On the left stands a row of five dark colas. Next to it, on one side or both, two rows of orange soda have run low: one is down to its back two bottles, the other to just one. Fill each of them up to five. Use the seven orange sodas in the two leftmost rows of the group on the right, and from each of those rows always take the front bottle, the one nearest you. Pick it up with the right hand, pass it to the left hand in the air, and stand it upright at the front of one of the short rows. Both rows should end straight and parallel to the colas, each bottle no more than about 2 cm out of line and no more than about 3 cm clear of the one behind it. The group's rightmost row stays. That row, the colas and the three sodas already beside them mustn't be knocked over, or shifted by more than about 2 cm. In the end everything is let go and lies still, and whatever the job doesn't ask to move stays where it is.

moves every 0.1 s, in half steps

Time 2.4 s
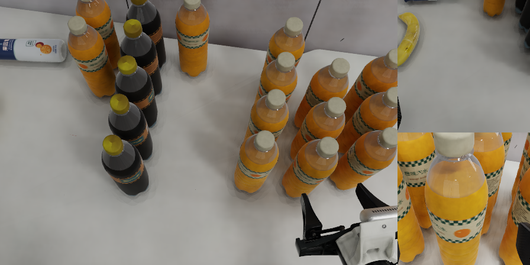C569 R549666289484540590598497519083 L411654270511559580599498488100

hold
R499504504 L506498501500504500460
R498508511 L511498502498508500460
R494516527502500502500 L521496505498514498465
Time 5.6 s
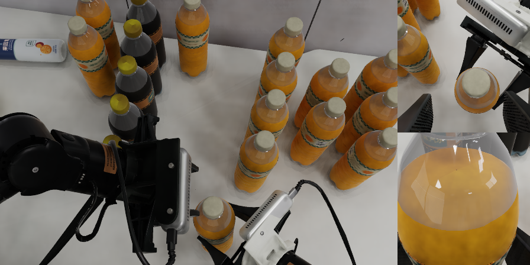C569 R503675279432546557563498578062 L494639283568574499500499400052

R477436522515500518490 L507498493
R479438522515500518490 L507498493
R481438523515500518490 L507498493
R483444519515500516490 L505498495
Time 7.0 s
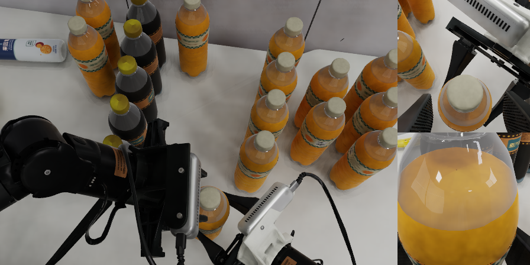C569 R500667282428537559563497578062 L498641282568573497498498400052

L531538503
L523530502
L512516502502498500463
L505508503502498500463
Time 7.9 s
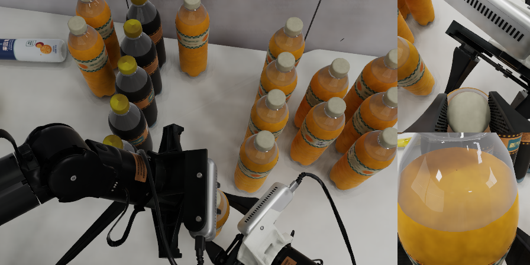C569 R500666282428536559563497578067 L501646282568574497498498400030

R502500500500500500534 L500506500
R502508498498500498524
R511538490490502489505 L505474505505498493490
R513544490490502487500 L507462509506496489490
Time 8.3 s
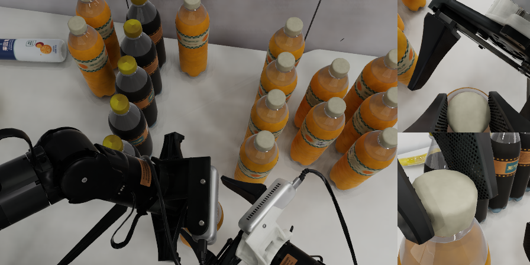C569 R499662283426530561563497578094 L500651281564577495497496400030

R511540490490502489500 L507464509506496489490
R509532493493500491500 L505470507505496491490
R518520485495500495500 L504482510503496493490
R526510476 L500492512
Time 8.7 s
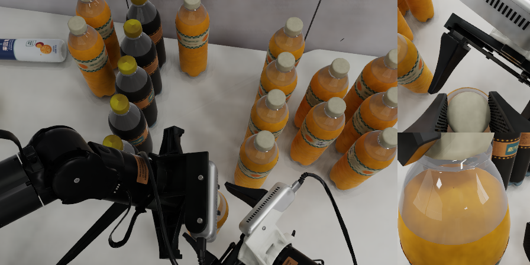C569 R501667281428536560563497578094 L501647282567574498498498400030

R537502468 L496498523500492500490
R541496465 L493500535500490500490
R532496475500502502500 L490500552498484500490
R522498486 L488504565498480502490
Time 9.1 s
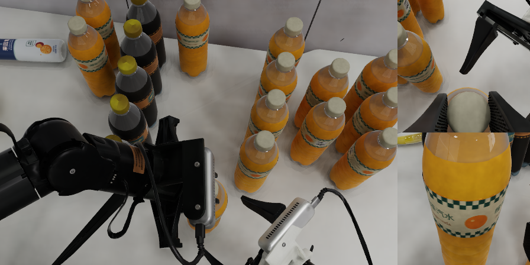C569 R507667276429536560563497577094 L501645287568573502504499400030

R517500505502510502500 L485508581498476502490
R517502516502516502500 L483510594498472502490
R522506527502524502488 L481510610498468502490
R526512534502530502488 L481508622498464502490
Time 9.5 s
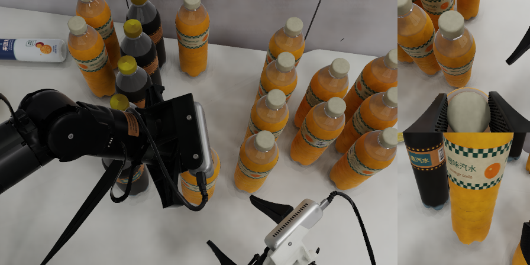C569 R510669279435537566570497571087 L498645302567573512519498402030

R532514537502534502493 L482510639498460502490
R538512536504538501500 L481512647498458502490
R544512537504542501500 L482522653498456502490
R551514539504544501500 L480528653498456502490
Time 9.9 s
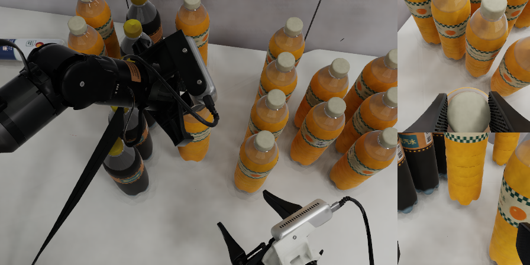C569 R516672284450537578583498555083 L495646325562574526541497409030

R555518542504542501500 L479532647500458502490
R556518544506538501500 L480532639500462502490
R552516532506526501500 L482528616500468502490
R548512523504518501500 L483522598500472500490
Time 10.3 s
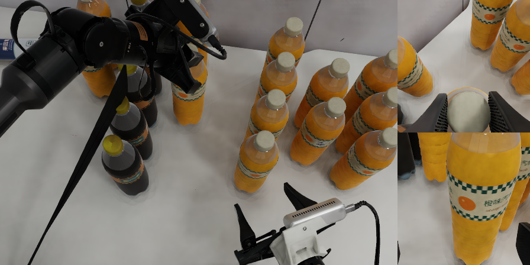C569 R524676290466537586592496538083 L493651345555575537558498419030

R536508512503510504500 L485516569500480500490
R521502505 L487510549500486500490
R508498501 L491506530502492502490
R502494500 L493504517
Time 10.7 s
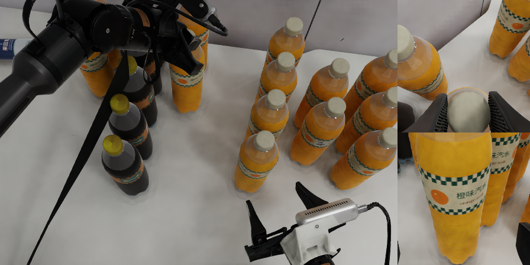C569 R528678291468537587593497536083 L492653352553575541564497423030

R500494500 L493502509
R500494502 L495502509
R498494502 L495502509
R498494500 L495502507
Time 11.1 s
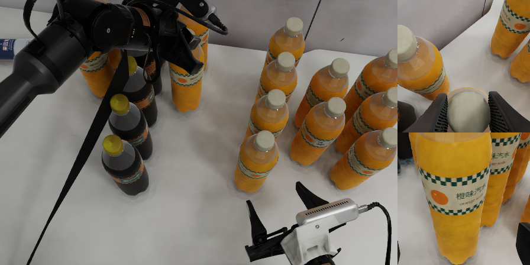C569 R528678291468536587593497536083 L492653352552575541564498423030

R498496500 L495502505
L497502505
L497502505
L497500505
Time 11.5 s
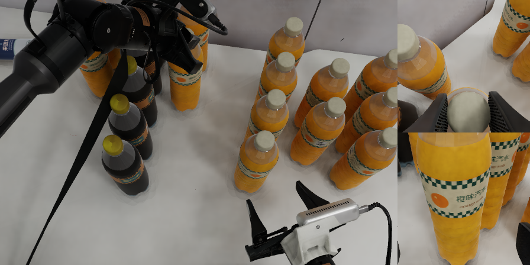C569 R528677291468535588593497536083 L491653353552575542564498424030

L498500502
hold
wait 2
R498500511 L505506505
R493498521 L508512511502500498490
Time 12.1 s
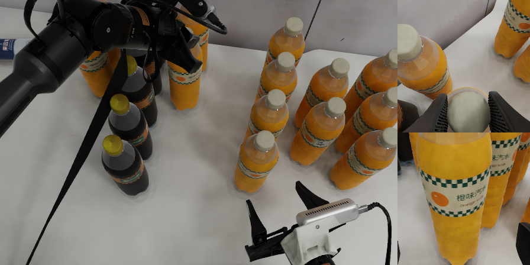C569 R528678291468536588593497536083 L491654353551575542565498424030

R482496550 L510518515
R469492576 L510520515503500495490
R465494585 L507518509
R466494580 L505514503
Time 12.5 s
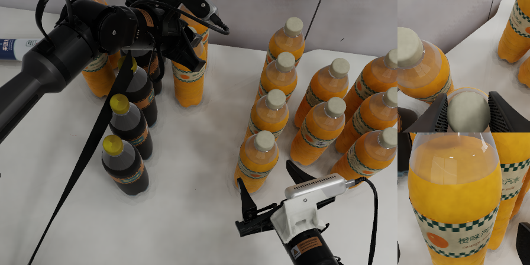C569 R524677302468535588593497536083 L493656356552573544565499424030

R475496561 L504510499
R483496543 L502508498
R492498526500500500466 L501508496498502500523
R494498515500500500466 L501508496498502500523
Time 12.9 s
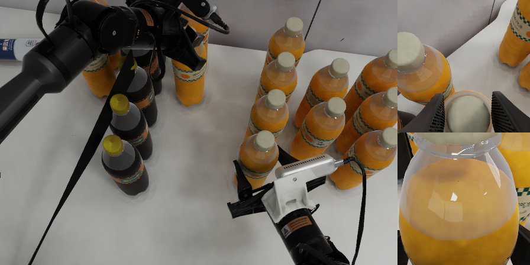C569 R522678307468536588593497536067 L493655357554571546566499425042

R498496511500500500480 L499510494498502500516
R497496509500500500487 L496530486493502505500
R497496509500500500486 L496540485489502508500
R497496509500500500486 L496536486489502506500
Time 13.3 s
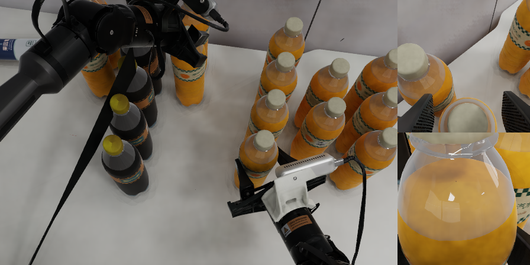C569 R522678308468536588593497536064 L493654357554570547565499424051

R497496507 L496526490493502505500
R497492505 L497510492495502505500
R496488503 L499492494
R493476495502496500490 L499454482498506502500
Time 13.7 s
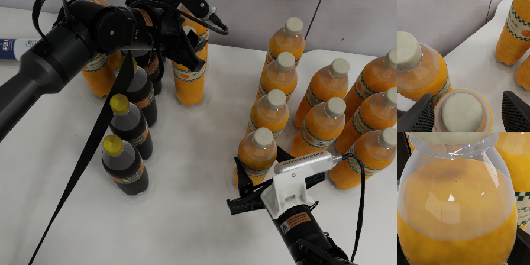C569 R521678308468537587593497536064 L493655355554572543564498424051

R492464489502494500490 L501420469500510500500
R482452477502486502490 L501406431500520500500
R471440468507478503490 L502400396502528500500
R454434455511470504490 L507426365502536500500
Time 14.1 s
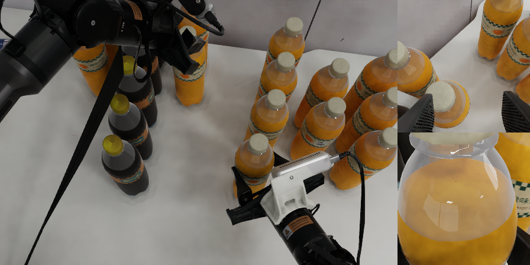C569 R519677303462544581590497544064 L492642345557573537557498418051

R445428446515464508490 L510460347500542500500
R438430441518462509490 L509488341500544500500
R434434440518462511490 L509498339500546500500
R436442443516464512490 L507498341500546500500
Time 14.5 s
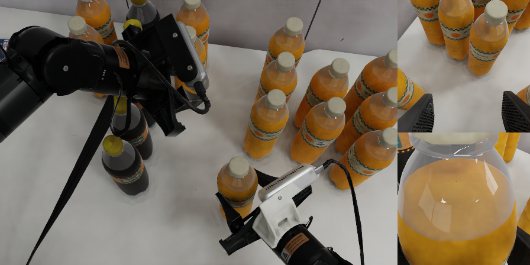C569 R511673293446545572579497561064 L493640319564574522535497406051

R441448447516466514490 L507494343500544500500
R448450456514470514490 L506494347500544500500
R451450461515474516490 L505494351500542498500
R457448470515478516490 L504494374500536498500
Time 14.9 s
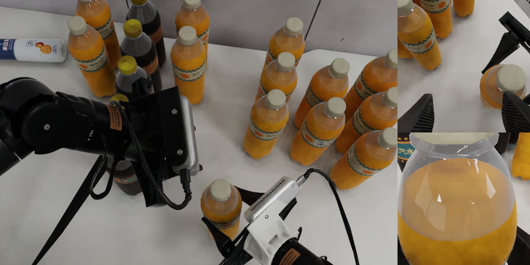C569 R505674285436546562569498573064 L494639295567574506512497401051

R462448476515482516490 L503494392502530498500
R469448485515488518490 L502494425502522498500
R474448490515490518490 L502496447500514498500
R481446497515494518490 L502496471500508498500
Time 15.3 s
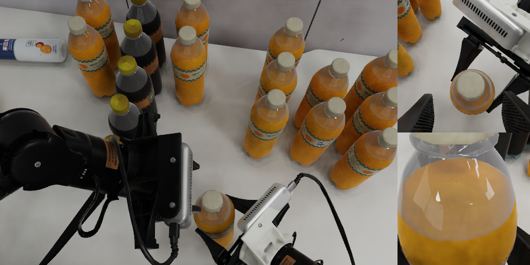C569 R503674281433546558564497577064 L495639284567574499501498400051

R482446501515496518490 L501496484
R483444505515498518490 L500494490
R485446506515498518490 L501494492
R485446506515498518490 L501494492
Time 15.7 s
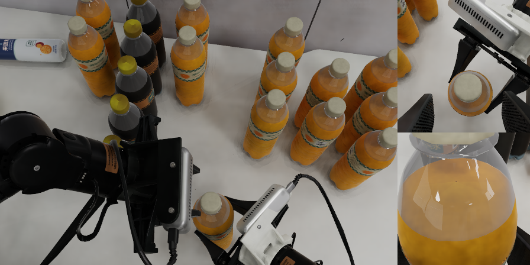C569 R502674281432545557563497577064 L495639283568574498500498400051

R485446506515498518490 L501496494
R487452506513500516490 L499498496
R488464504510500513490
R492480503505500507490
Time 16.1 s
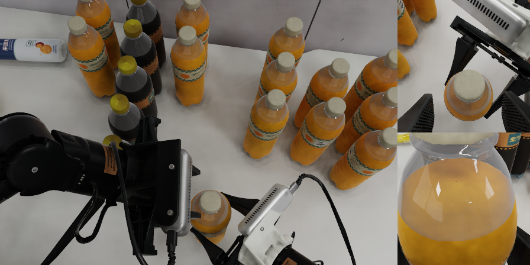C569 R501668281429538559563497578064 L495639282568573498499498400051

R499490504
R501496504
R501498504
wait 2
L508508499
L514518498
L528536498
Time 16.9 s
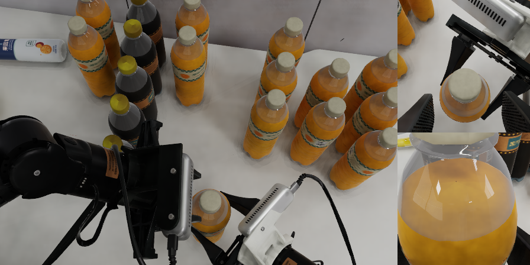C569 R500668281428537559563498578064 L495640281568573497498497400051

L541550502
L541548506
L535540507
L521522507502498500465
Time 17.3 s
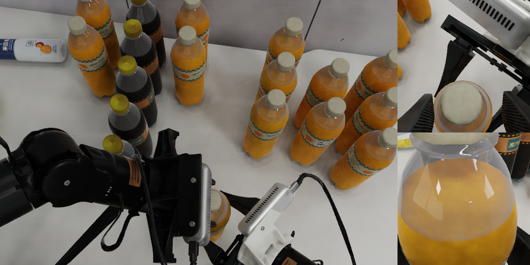C569 R500667281428537559563498578064 L500646281568573497498497400045

L513512506502498500465
L509508507502498502477
L508508499500500502487
L508508499500500502487
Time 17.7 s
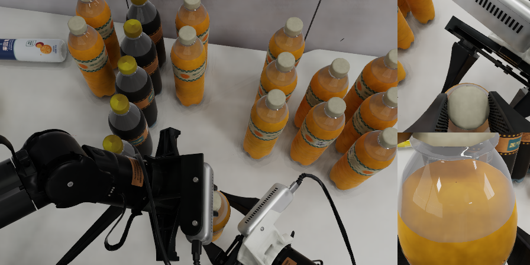C569 R500667281428537559563497578064 L501646282568573499499499400029

L508508499498500502487
R500500500500500500532 L508508501
R500498500500500500532 L506506501
R502504498500500498524
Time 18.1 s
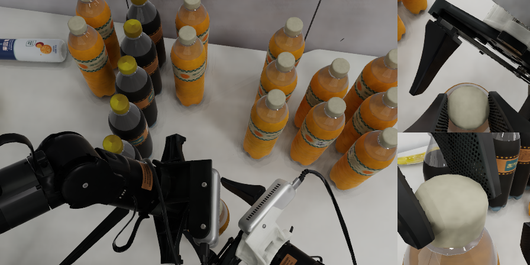C569 R499662283426529561563497578092 L501652280564577495497496400029

R510536488490500489505 L501476506503498491490
R512544488490500487500 L506464511506496489490
R512540488490500487500 L506464511506496489490
R508534489493500491500 L506470511504498489490
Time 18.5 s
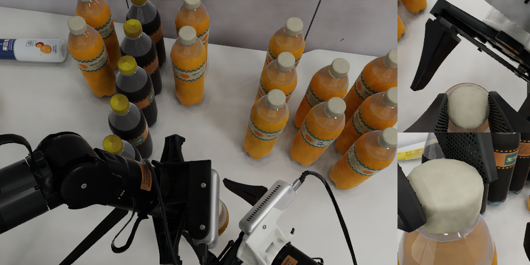C569 R500664282427533560563497577095 L501650281565576496498497400029

R518522483495500493500 L499480508503496493490
R527512478 L493490505
R536502470 L478498501502494498490
R539496465 L464502502500492500490
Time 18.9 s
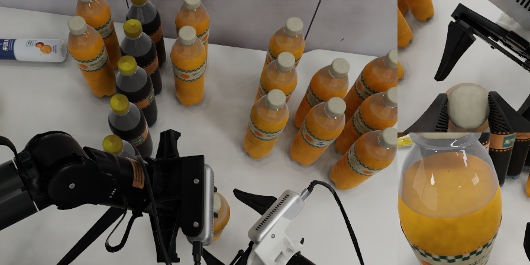C569 R504667279429536560564497577095 L500647281568573499500498400029

R530496475 L447506498500488502490
R520498489502502502500 L435508498498486502490
R513500508502508502500 L418510497498480502490
R513500520502514502500 L408510496498478502490
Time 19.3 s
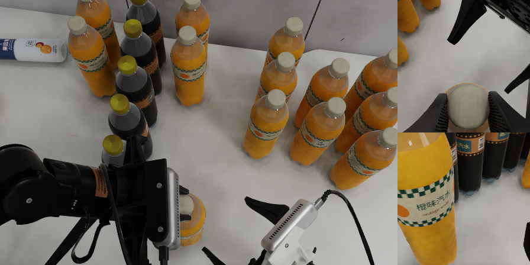C569 R508668277430537562566498575095 L489646280568573504508498400029

R518502536504522501488 L390510497499472504490
R521506543504528501488 L378510497499468504490
R522508551504534501493 L365510503499462504490
R525508557504540501500 L356512511497458505490
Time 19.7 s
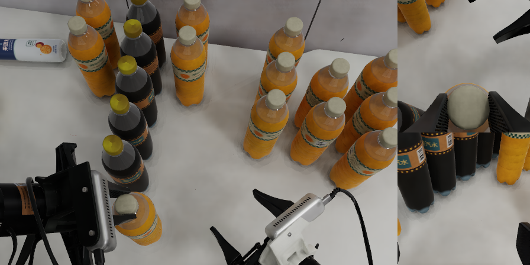C569 R512671283441538571577498564084 L469645280567572518527499404029

R528508560506544501500 L359514528497454505490
R528502564508546501500 L365514544497454505490
R527498567508550501500 L385512569497454505490
R524498565508550501500 L403508590494454503490
